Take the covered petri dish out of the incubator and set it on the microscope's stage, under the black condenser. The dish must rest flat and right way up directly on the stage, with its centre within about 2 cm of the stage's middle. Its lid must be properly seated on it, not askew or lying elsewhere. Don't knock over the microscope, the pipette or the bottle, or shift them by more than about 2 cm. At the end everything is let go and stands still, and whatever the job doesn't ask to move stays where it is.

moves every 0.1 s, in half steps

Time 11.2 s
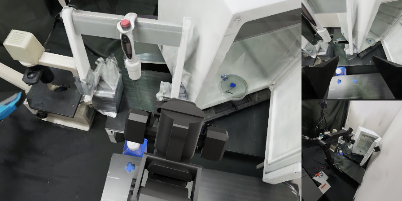C562 R510620304518562576597500477087

R515506499502504501500
R530514497503506499500
R560528496505512497500
R579536496509516497500
R601550499512518495500
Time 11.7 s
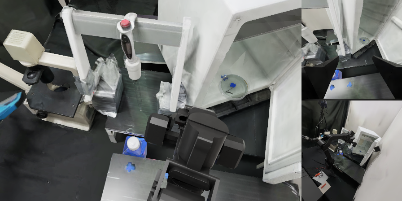C562 R524626303526559577595500468086

R613556503512518495500
R615564516513512494500
R610568529514508494500
R597570550514502494500
R588572564514498494500
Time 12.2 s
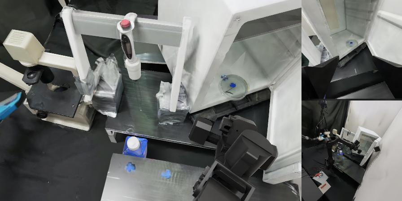C562 R550643310535548581592500461086

R575570579514494494500
R568568587514494494500
R555560583512492495500
R546550574512490495500
R531534552509492497500
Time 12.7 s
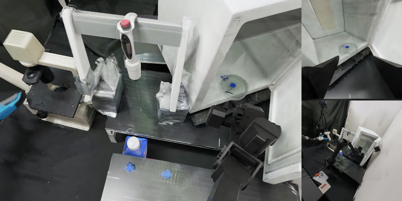C562 R565659329531537588594500467086

R522524536507494498500
R511512518
R504502506
hold
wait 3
R503500509
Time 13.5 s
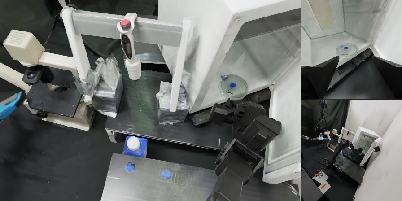C562 R567661333529535589595501469086

R505500523500498500500
R510500533
R514502540498496499500
R517502545500494500500
R516504547
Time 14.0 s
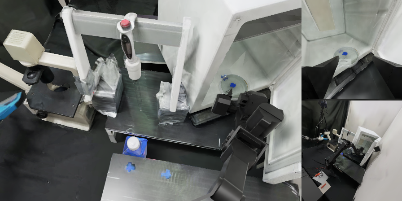C562 R570661342526535590596500472086

R514508547500496500500
R514510547
R512518535
R509522524
R505522512
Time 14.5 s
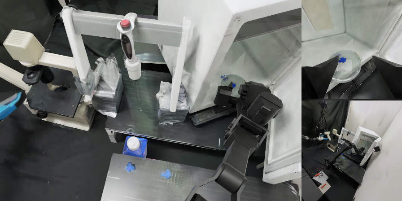C562 R573665350525536590596500473086

R503518505
R505508504500502500487
R513506504500506500487
R518506508499510502477
R523506507497514501489
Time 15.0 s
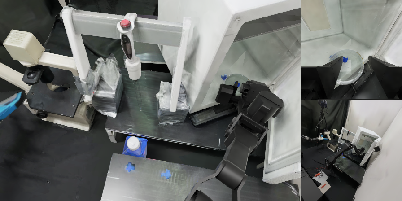C562 R576666352529535589595500469056

R521506507497512501477
R517502506500510500500
R507496504499504502492
R502486501497502501508
R494484486500498500540
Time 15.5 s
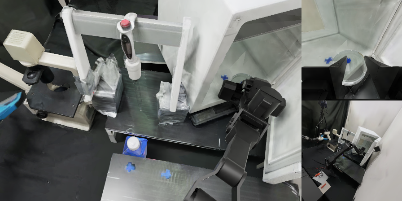C562 R578665353533536587593500464051

R486482472504494499540
R479494462504492501528
R476502457504490501507
R479512462504492501500
R481520469504492501500
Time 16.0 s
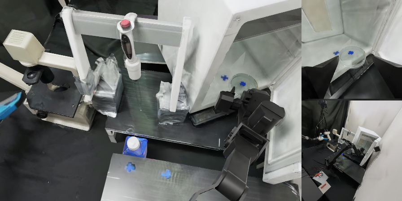C562 R573664344527533590595503470086

R489524482
R495528490
R496516499
R498508499
hold
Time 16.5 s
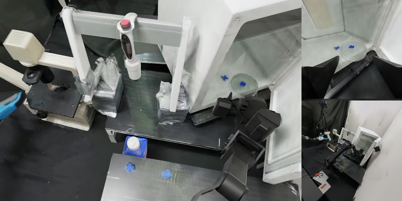C562 R572668342526532591596503472086

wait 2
R499506510502498501500
R498512518503496499500
R501510523
R500506525
R502502520
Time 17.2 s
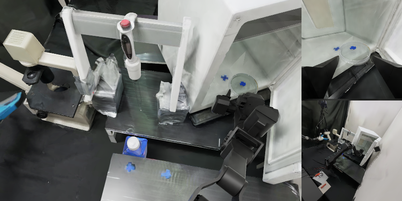C562 R572670347524531592596502474086

R503504516
R504502514
R504500514
R502504507
R501508503
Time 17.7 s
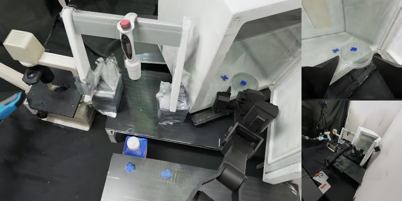C562 R573671349524531592596502474086

R500506500500500500495
R500506500499500502495
R497502501499500502492
R500500500500500500495
R500502500500500500495
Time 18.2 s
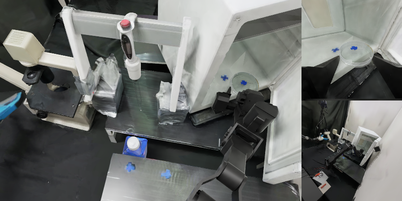C562 R573671349524531592596502474083

R500500500500500500506
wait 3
R501494498503500499500
R499488497507500498500
R497484497
R499478496
R501486498
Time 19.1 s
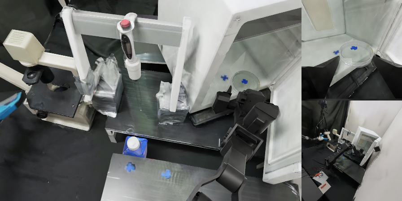C562 R573668349525528593596502474083

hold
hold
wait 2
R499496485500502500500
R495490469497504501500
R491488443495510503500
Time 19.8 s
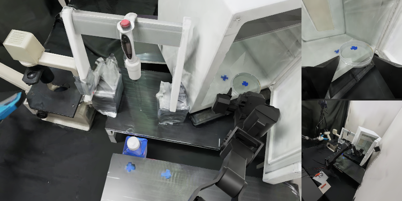C562 R572667344526529592596503472083

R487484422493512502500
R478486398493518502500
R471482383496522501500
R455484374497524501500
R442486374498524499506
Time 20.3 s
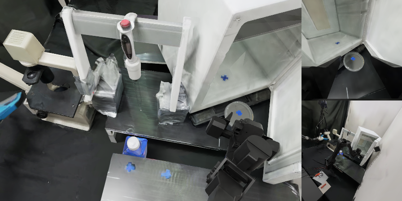C562 R564662317541533585590502456077

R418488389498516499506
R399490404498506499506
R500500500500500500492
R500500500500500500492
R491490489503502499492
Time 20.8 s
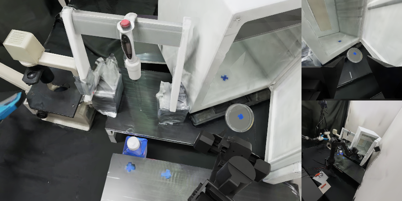C562 R554659306546533583587501451061

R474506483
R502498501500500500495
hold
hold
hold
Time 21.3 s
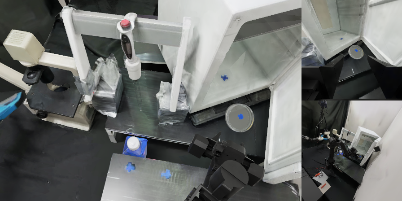C562 R552660304545534583587501451060

hold
R510502509498500499495
R517504520498498499495
R526510536498498499492
R534516545496498499492
R545522557496496501492
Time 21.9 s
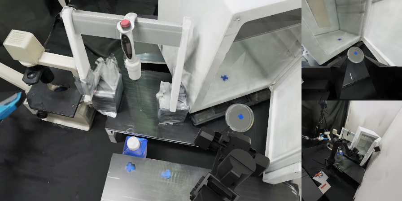C562 R559662312544535582588500453044

R548524566496496501492
R545534569495496503492
R541538568495496503492
R533536555495498503492
R526532544496498501495
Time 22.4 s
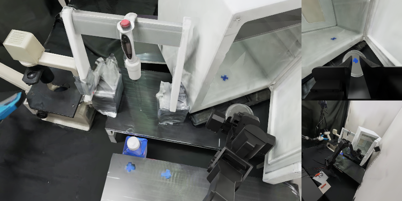C562 R569671327541539582589500455024

R517526531497498501492
R512518523498498499492
R505510510498500499492
R501504504
R500502500500500500492
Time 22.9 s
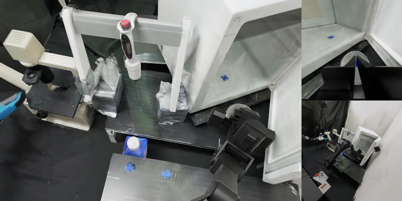C562 R571674331541540582590499456008

hold
R500502500499500502495
hold
hold
hold
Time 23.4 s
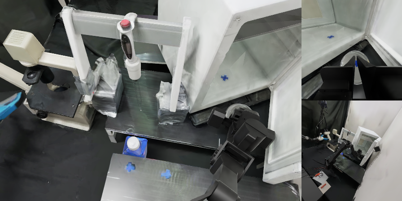C562 R571674331540541582590500456005

hold
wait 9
R501500503
R502504507
R502504507
R502506507
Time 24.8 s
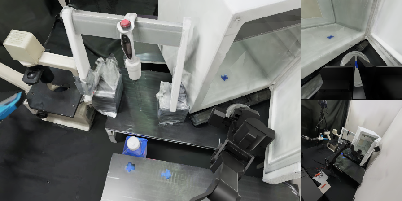C562 R571675332540541582590500456005

R501506509
R503504505
R501506503
R501506504
R503508505
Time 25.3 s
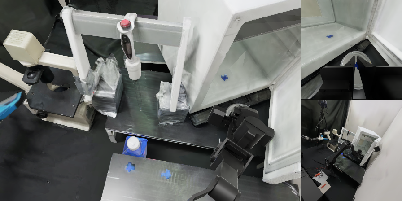C562 R571676333540541582590500456005

R501506504
R501506503
R500506500
R503508499
R500508500
